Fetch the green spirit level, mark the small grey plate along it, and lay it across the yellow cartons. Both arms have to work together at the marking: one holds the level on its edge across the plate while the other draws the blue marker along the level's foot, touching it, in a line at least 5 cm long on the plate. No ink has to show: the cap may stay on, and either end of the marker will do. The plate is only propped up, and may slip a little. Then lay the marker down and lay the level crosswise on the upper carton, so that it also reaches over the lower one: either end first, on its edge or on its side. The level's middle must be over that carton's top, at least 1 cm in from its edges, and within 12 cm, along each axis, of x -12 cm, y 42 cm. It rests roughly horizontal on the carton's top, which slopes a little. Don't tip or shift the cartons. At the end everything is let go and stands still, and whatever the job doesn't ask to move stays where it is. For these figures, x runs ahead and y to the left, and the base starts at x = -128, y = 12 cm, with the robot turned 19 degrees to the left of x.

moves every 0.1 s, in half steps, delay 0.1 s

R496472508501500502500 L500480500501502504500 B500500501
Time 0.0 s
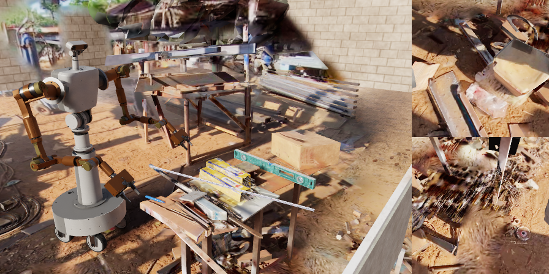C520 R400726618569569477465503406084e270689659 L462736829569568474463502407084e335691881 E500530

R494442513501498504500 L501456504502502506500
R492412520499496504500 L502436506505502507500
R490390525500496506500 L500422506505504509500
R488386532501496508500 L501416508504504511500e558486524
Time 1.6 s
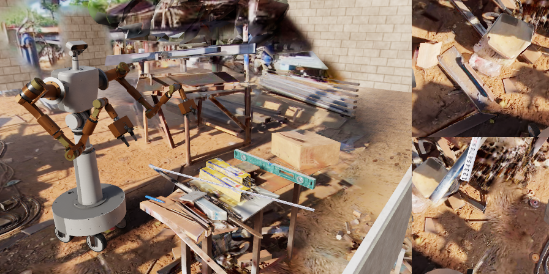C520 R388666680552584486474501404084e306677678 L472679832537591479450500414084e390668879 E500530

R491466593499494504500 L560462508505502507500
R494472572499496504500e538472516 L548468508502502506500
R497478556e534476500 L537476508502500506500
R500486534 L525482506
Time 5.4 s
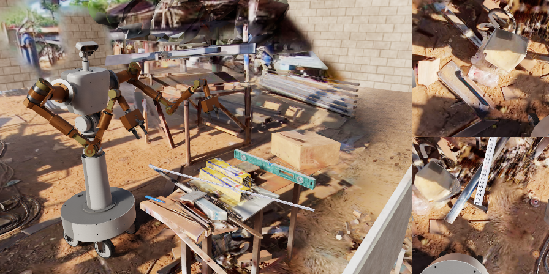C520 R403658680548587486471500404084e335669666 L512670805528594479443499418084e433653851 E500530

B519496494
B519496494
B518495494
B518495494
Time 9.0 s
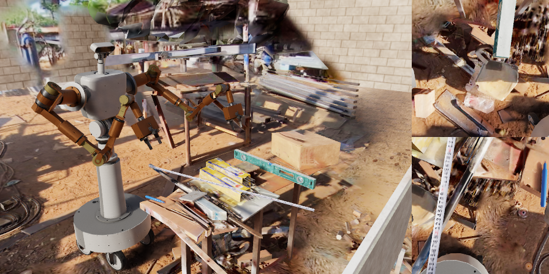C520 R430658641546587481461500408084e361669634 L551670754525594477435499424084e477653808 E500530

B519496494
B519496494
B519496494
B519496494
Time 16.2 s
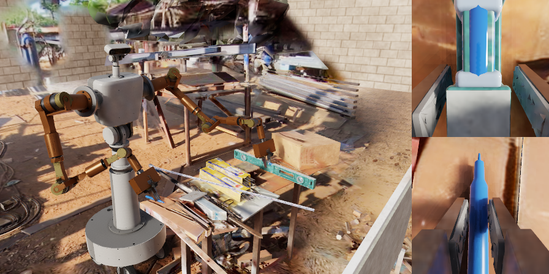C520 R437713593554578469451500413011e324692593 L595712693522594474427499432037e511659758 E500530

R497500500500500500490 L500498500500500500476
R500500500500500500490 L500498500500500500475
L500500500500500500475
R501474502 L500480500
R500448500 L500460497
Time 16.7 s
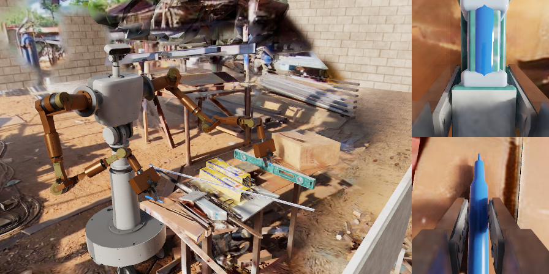C520 R436712593554578470451500413011e325691593 L595712693522594475427499432025e511659758 E500530

R521440492506500513490 L500430493
R541442486515502524490 L502400489
R562454483521504534490 L489388464499492498490
R568472482526504543490 L474390440499484498490
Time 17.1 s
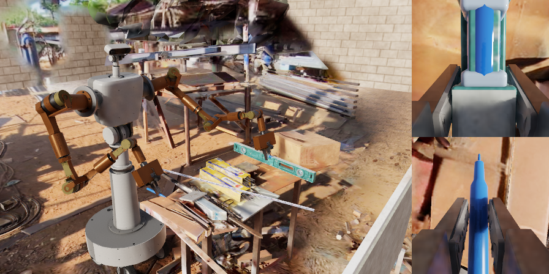C520 R441702590542587475450499414011e343687592 L594696691522595476428499431025e513655755 E500530

R572472481527504542490 L454412415499478498490
R569472481527504542490 L440434400500476497490
R561490482520502532490 L426462401499478498490
R550510484514502524490 L415480399499482498490
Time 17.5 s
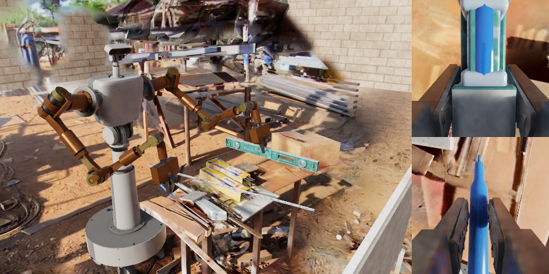C520 R453698587514599491448500415011e373674590 L585681677526595480440499420025e512651743 E500530

R532522490506502513490 L408490403500480500490
R517528496 L405490406500480500490
R511516505 L393492421499488498490
R511504512 L385492434
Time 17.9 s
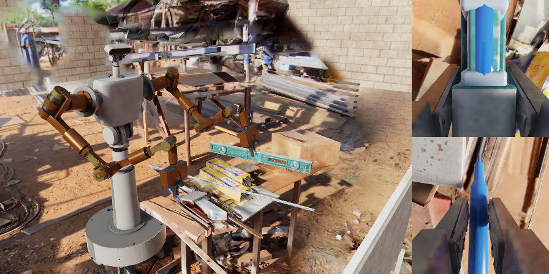C520 R461702585504600497447500415011e383667589 L564678655529594484454500411025e501652726 E500530

R514502512 L378498451
R517498510 L373498462498502497490
R515496507 L372500468498504497490
R511498505e506494491 L372500468499506498490e454522491
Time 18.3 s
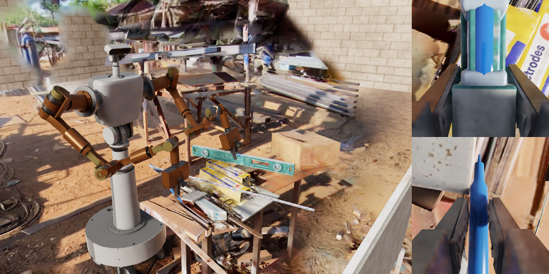C520 R463703586503600497447499415011e384666589 L537677645531594483454500411025e488658719 E500530

R498494497e497500485 L370500469e463516492
R484488487 L373500470499504496490
R481462487 L373498470498504497490
R480436489 L373498469499506498490e457504481
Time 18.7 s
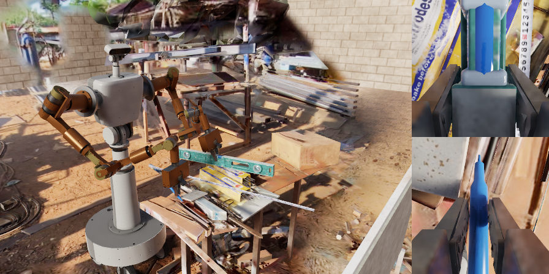C520 R463701586504600497447499415011e384665588 L514677639532593482452500412025e478662716 E500530

R492436481495488482490 L372498468499506498490e465498481
R499444471489476466490 L373498469499506496490
R501460467485468457490 L375500468498504497490
R506470467484464453490 L372502467e486478473
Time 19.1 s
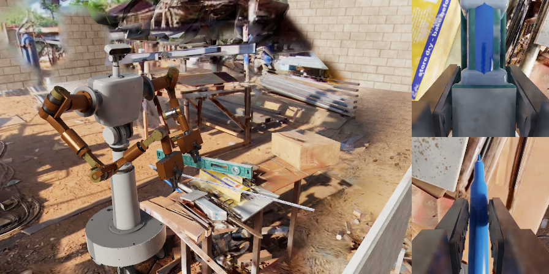C520 R461687582521598493458503409011e379668582 L483677632534592480449500414025e467663712 E500530

R505478469485468457490 L387530467493506493490e498492494
R504480471485472461490 L399556463485510489490
R502486479489480471490 L427572468482508488490
R500490483492484479490 L447580476482506488490e501526533
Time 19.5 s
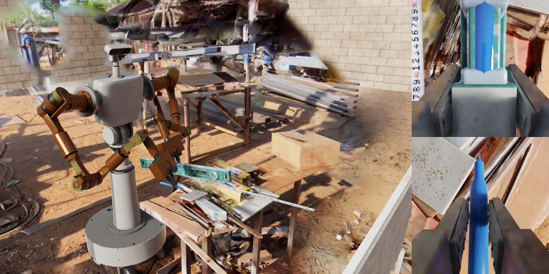C520 R462682575551585491481501402011e363676575 L459686624538588471445496417025e462663711 E500530

R500492490494488485490 L471572486488504494490e525510524
R500494493498494490490 L492558496
R500498497 L503540500
L501524502e523490498
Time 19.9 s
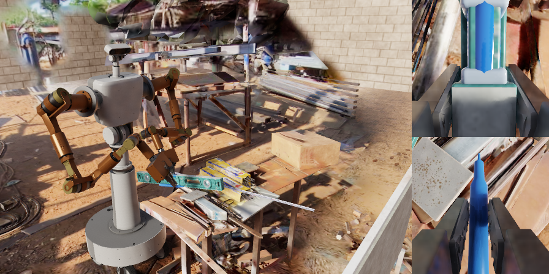C520 R462681573561579493489500401011e355679573 L454700621540584464443493418025e464667716 E500530

L502510499e524484493
L504500499
L503498498
hold
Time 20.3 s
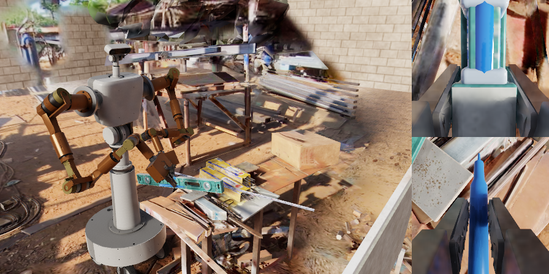C520 R462681573561579493489500401011e355679573 L454702622540584464443493418025e466666716 E500530

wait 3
L502498503500502500490
L503500505503504500490
L506504505503504500490e533484499
L506502505500504500490e540480498
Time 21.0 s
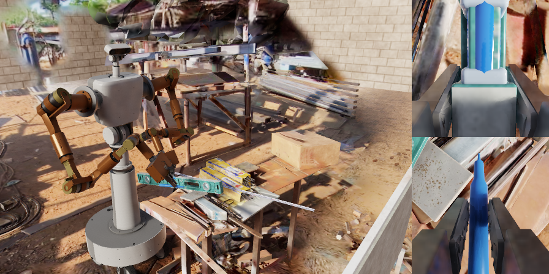C520 R462681573561579493489500401011e355679573 L454702622539585464441493419025e467666716 E500530

L506502505499506498490
L506504505
L505506504
L504506502e525482494
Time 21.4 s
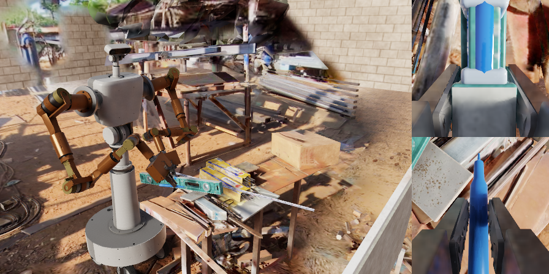C520 R462681573561579493489500401011e355679573 L455703623538584463439493421025e473664717 E500530

L503504500e530476491
L503504498
L503506498
L502504499
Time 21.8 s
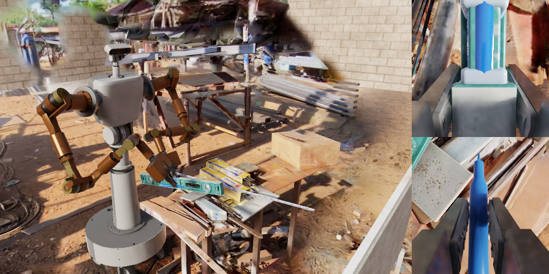C520 R463681573561579493489500401011e355679573 L456704623539584463439493421025e477661716 E500530

L502506499e518484495
L502508499e521482492
L503504498
L504504499
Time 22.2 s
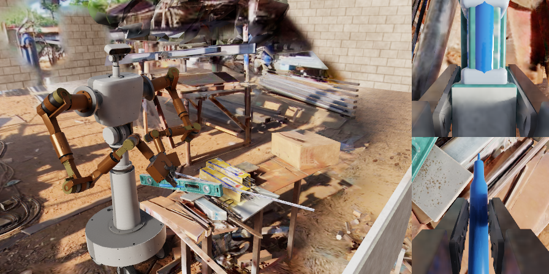C520 R463681573561579493489500401011e355679573 L455706623538584463439493421025e479659715 E500530

L502506499
L502506499e514486495
L500500500
L500500500
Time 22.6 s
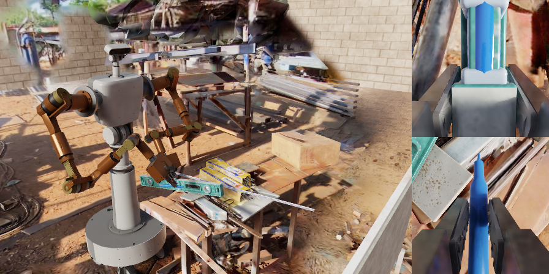C520 R463681573561579493489500401011e355679573 L456706622539584462439493421025e480658714 E500530

hold
hold
R502504510492488510490
R505510521487478519490
R512514531480468527490
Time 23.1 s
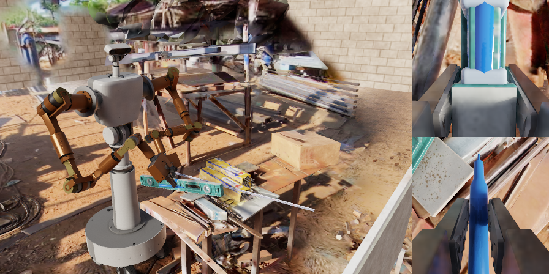C520 R463682575557582493495496400011e358677572 L456706622539584462439493421025e480657714 E500530

R515518538475460534490
R517518542472456537490
R514520541472456537490
R516518543472456537490
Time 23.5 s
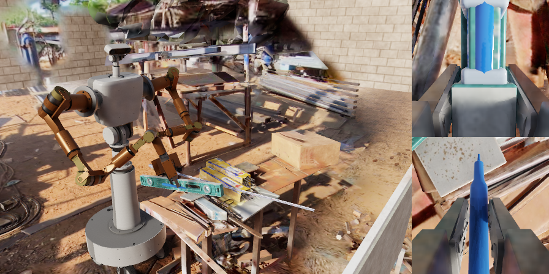C520 R465687583537593491528480406011e372668569 L456706622539584462439493421025e480657714 E500530

R517518542472456537490
R518528539478468528490e556474548
R518530536487480516490e533494557
R512534531494490509490
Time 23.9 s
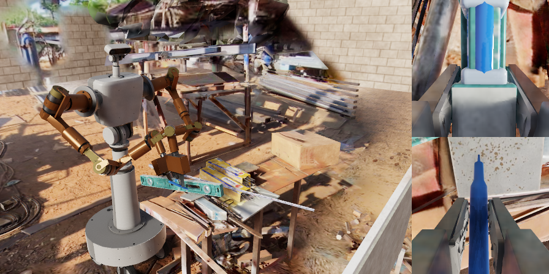C520 R469691590520597483557474422011e386660574 L456706622539584462438493421025e480657714 E500530

R513532525
R512524514
R509516509
R506510505e497510524
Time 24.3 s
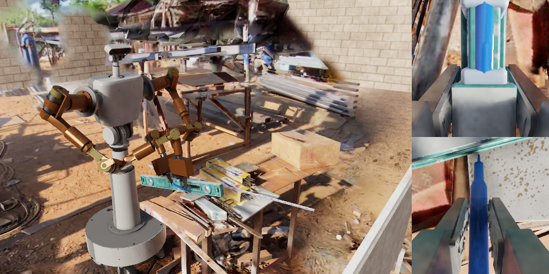C520 R472698596516597481561475425011e388661581 L456706622539584462439493421025e480657714 E500530

R504506502e497512527
R502506503
R501502502
hold
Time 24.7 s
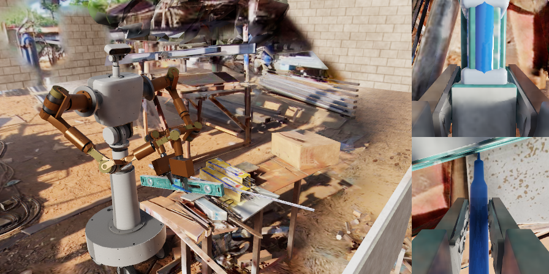C520 R472699596516597480561475425011e388662584 L456706622539584462439493421025e480657714 E500530

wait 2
R500500503
R501498504
R509498496
R518498487
R521496485 Le514484492
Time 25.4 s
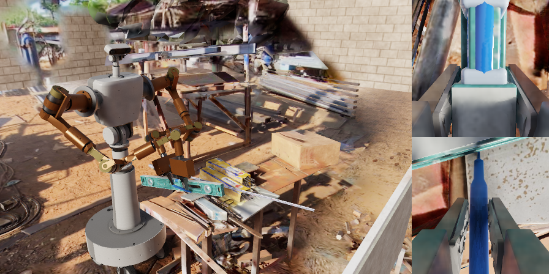C520 R473699595516597480561475425011e388661584 L457706622539584462439493421025e481657714 E500530

R522496487e509494513 Le517480490
R521496485e510494515 L502500499
R521496488
R521494485
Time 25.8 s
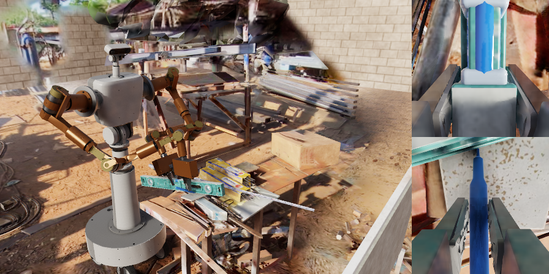C520 R477698592515597480561475425011e391659585 L457706622539584463440493421025e482655713 E500530

R521494485
R521496485 Le515480490
R521496485 Le515480490
R521494485e511490512 L502500499
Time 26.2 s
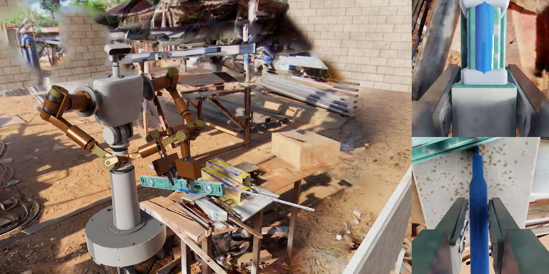C520 R482698589515597480561475425011e393656585 L457706623539584463440493420025e483653712 E500530

R522494487e512490514
R519496489
R522496487
R514498492 Le510484493
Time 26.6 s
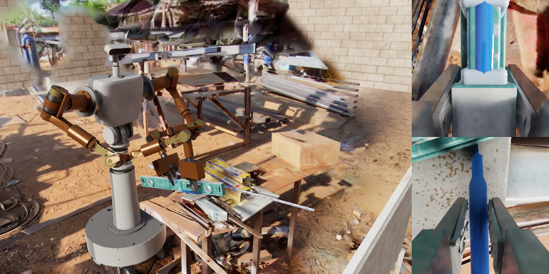C520 R486697585515597480561475425011e396654586 L457707623539584463440493420025e484652712 E500530

R504498499 Le510486493
hold
hold
hold
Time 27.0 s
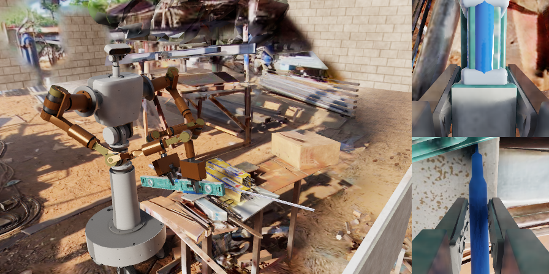C520 R487697585515597480561475425011e397652586 L457707623539584463440493420025e485651711 E500530

R486484490
R471468479
R446466462500508500490
R432464448500516500490
R415474448500532500490e461536486 L498484504
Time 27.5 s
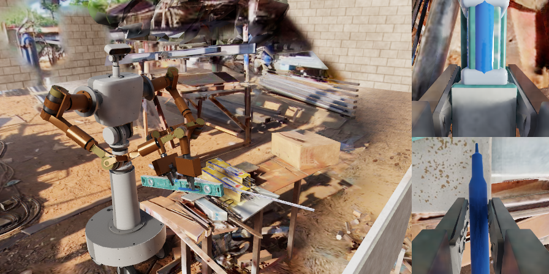C520 R480690580516597480558475423011e393656582 L456707623539584462438493422025e485650711 E500530

R405484452500544500490e457542498 L496468508e515478490
R418504491509550484490 L500438507501498502490e518464480
R434524524513554469490 L505414507505498504490
R433532537515554465490 L514394500512496506490
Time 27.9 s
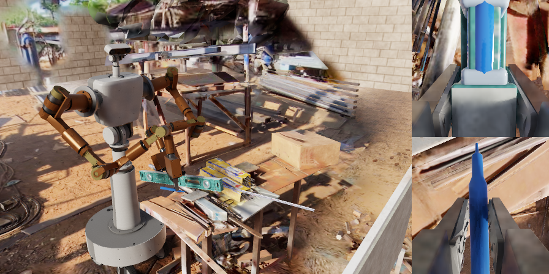C520 R462688575517596479526475407011e381666582 L455697624538585464439494421025e487645708 E500530

R433534537518554466490 L523390494519496509490
R435532536518554466490 L550404499516492509490
R432532535515554465490 L577424509510488508490
R438534536515554465490 L600458520506480505490
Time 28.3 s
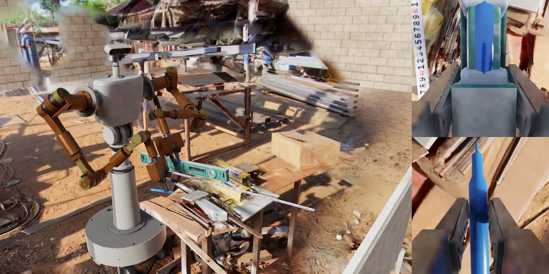C520 R450693581533593481485485402011e363681594 L460678624533591474441499419025e490635703 E500530

R439538538516554467490e374542561 L613486528502476503490
R451554542510530483490e397528524 L613496533502476503490
R466566541 L614498533502476503490
R480558527 L612498531501476504490
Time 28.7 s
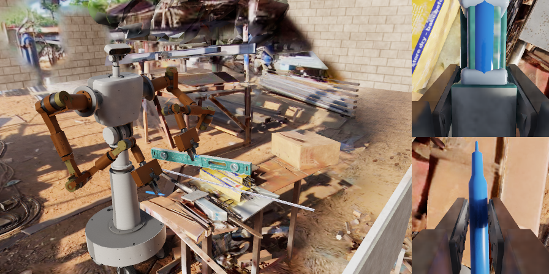C520 R438703590545586476451501413011e337690607 L486673630533593484457500410025e502631710 E500530

R492546513e470506482 L614498530501474504490
R496532505e483504468 L603500525502472503490e521506529
R497522500 L593504520501468502490e510508517
R499514498 L572508515498460501490
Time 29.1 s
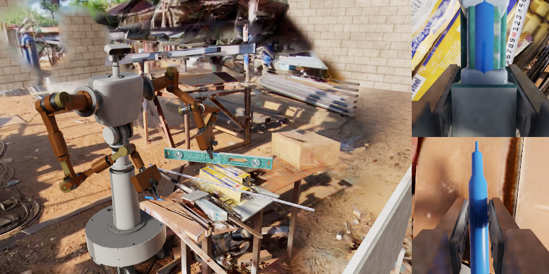C520 R436711593545586476451501413011e331691606 L509672636533594492476500403025e509630717 E500530

R499510498 L555506508497456500490
R498506497498500501530e500500476 L548506505496454498490
R499502498498500501530e501500470 L547508504496454498490
R498502497498500501516 L547510504497454500490
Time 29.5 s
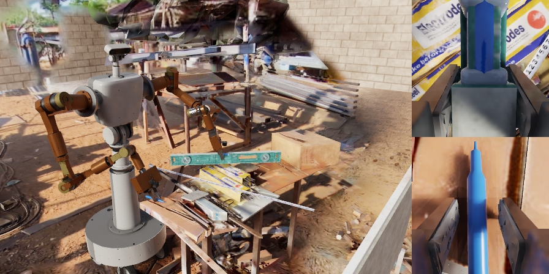C520 R436713594545586476451501413032e330692604 L521674638535594501509498400025e509630716 E500530

R499500496 L548508503497454500490
R499478498 L548508503496454498490
R499456498 L548508503498454497490
R504434485e544492469 L541514503499460498490e480494475
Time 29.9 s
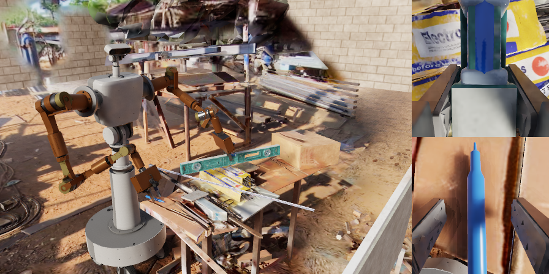C520 R436712594544586475451500413040e331691602 L530676639534594510539495408025e507628713 E500530

R509418471e559486456 L536518502497466500490e481498479
R513430464 L521532502500482500490
R513452466 L508544501
R509468474 L503536500
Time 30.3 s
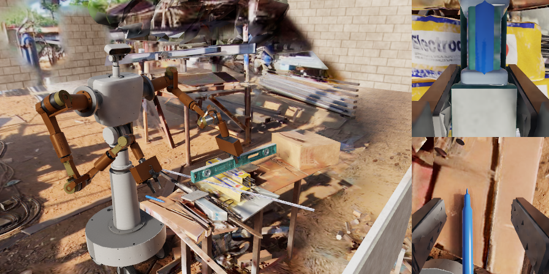C520 R438697589545586475451500413040e341689596 L537681639532594516559494420025e503628709 E500530

R506480484 L501522502
R503490493 L501510502
L500502500
hold
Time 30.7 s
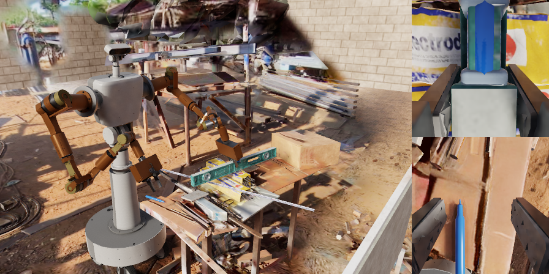C520 R439693585545586475451500413040e345688593 L537686639531594517559495419025e502630709 E500530

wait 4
L500502500
L497506500
L496506501
L496506501497500500490
L496508501
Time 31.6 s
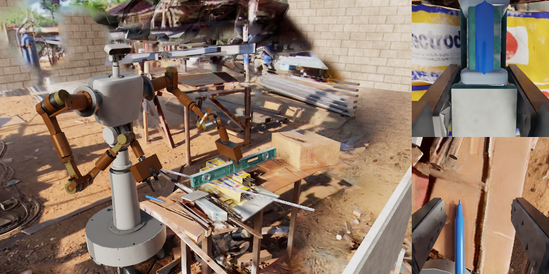C520 R439693585545586475451500413040e345688593 L537687639532593516559494419025e502631709 E500530

L494508499
L497508500
L500508500
L500506500
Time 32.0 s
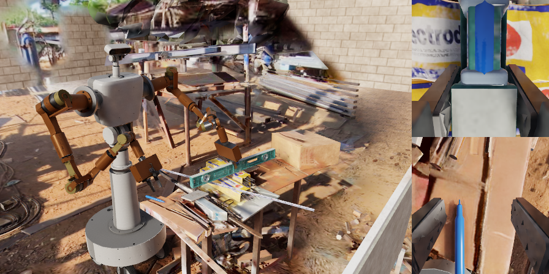C520 R439693585545586475451500413040e345688593 L536688639532594515559493419025e502632710 E500530

L500508500
L500508500
L500508500
L500508500
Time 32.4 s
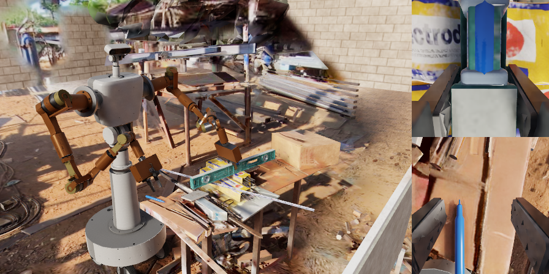C520 R439693585545586475451500413040e345688593 L536690639532594515559493420025e501632710 E500530

L500508500
L500506500
L498508501
L498510501
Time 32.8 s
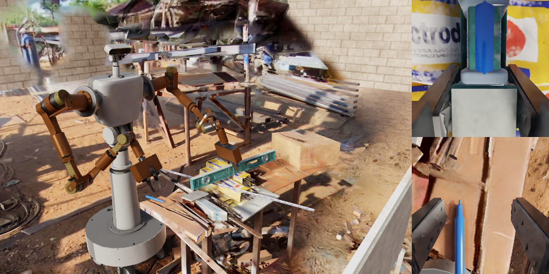C520 R439693585545586475451500413040e345688593 L536691639532593515559493420025e501633710 E500530

L500508500
L500508500
L500500500
L500500500
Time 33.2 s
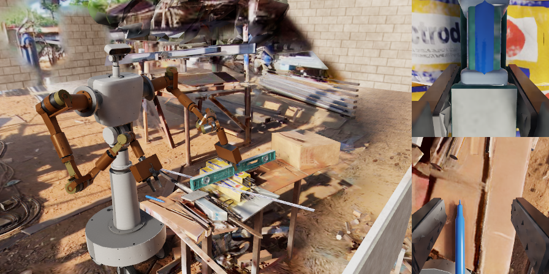C520 R439693585545586475451500413040e345688593 L536691639532593515559493419025e501633710 E500530

hold
hold
L500502500500500500535
L499502498500500500535
L498502501500500500524
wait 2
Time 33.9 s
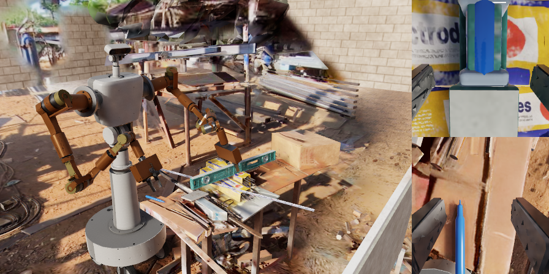C520 R439693585545586475451500413040e345688593 L537691639533593515559493419059e501633710 E500530

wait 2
L500482500
L500466500
L499440506
L498418511
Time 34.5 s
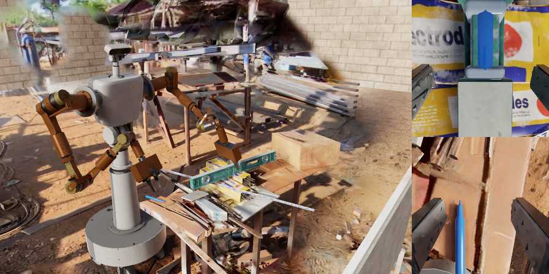C520 R439693585545586475451500413040e345688593 L536689639533593516559493419059e501632710 E500530

L495422531
L490438551
L490458551
L491472543
